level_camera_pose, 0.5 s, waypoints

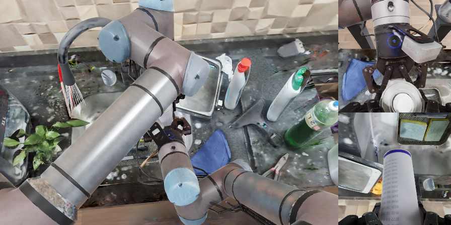R -19 816 378, -16 52 84, -98 0 -19, 58. L -18 729 368, 3 93 -38, -100 0 -8, 58. Camera 1003, 0 90 44, 100 0 0
R495704345484552584402500481058 L495682342503593462400500492058

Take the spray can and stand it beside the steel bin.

R495704345484552584402500481018 L495682342503593462400500492088
